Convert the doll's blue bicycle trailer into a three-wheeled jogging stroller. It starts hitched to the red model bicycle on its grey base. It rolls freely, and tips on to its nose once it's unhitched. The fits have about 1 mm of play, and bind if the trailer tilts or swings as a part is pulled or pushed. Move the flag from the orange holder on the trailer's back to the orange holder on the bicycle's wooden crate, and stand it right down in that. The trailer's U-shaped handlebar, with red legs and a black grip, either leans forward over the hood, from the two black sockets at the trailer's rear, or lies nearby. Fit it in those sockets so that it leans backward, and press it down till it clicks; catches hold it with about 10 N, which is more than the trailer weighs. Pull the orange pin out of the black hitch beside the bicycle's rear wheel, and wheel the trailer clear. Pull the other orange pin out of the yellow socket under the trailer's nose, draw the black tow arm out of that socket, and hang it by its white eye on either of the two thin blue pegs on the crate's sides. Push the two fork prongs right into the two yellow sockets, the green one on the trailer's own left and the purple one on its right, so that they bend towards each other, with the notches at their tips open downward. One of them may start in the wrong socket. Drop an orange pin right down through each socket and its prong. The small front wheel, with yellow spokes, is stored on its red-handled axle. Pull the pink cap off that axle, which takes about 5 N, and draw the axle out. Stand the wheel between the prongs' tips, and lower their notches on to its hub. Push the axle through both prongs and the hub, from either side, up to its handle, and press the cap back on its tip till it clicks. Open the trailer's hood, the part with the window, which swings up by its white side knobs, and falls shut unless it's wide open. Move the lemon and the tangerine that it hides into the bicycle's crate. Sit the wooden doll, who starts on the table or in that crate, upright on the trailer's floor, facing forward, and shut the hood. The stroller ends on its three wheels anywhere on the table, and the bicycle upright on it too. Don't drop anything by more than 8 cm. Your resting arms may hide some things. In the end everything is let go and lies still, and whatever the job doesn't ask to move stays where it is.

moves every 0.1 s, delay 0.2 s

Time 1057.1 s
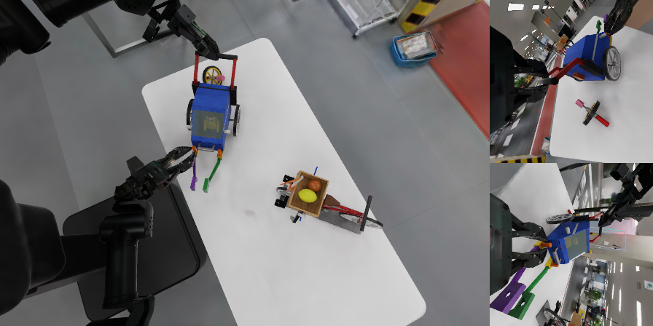C576 R452702311567532567573487433019e417660184 L477672381569559458512547587016e368615361

R482492485
R493496495 L500495493504500500490
R500498499 L499489487509500499490
L498485483511501498490
L497486482511501498490
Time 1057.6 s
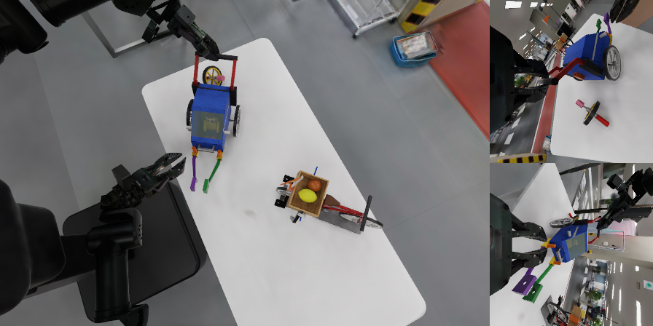C576 R446699305567532567573487433019e416659178 L477671379569561461512543589016e366615361

L497488483510501498490
L498490485508501499490
L498492488506501499490
L499495493504501499490
L499496494503501499490
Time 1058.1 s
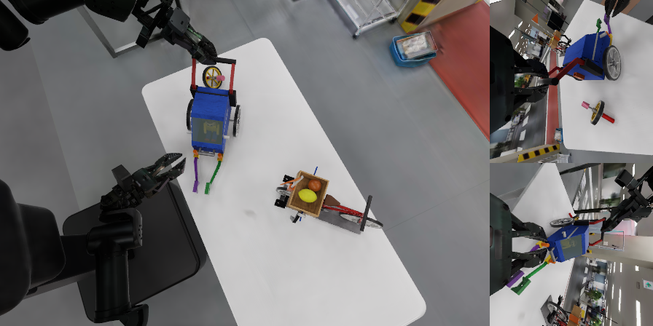C576 R446699305567532567573487433019e416659178 L476665372571565472513526596016e355614363

L499496494503500499490
Re506499502 L498496493504500499490
Re506499502 L498496493504500499490
R501499502 L499496493503500500490
L499497494503500500490
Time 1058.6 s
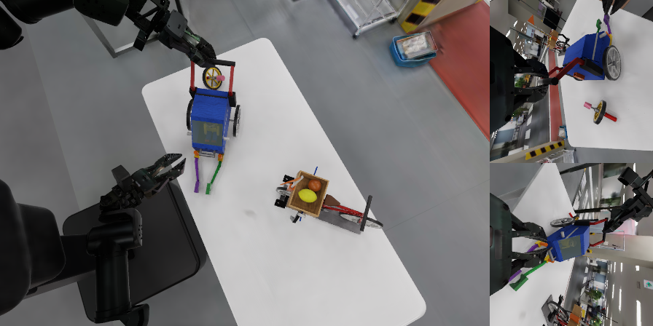C576 R446699304567533566573487433019e416659178 L476663369571566476514520597016e352613363

L499498496
L500499498
hold
hold
hold
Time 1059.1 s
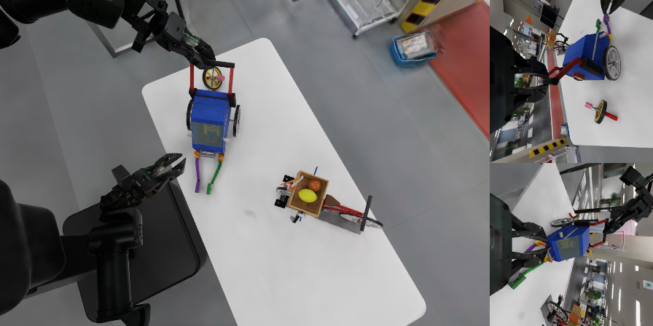C576 R446699305567532567573487433019e418659178 L475662367572567479514516598016e350612363

hold
R506497495496494500519 L500499499500500500519
R512494489492487500519 L500500499500500500519
R519489487492486498514 L490489504498499500516
R518487489493488498505 L480477508497498499507
R513490492495491499500 L481475511498497499500
R515490491494489499500 L488483509494494500500
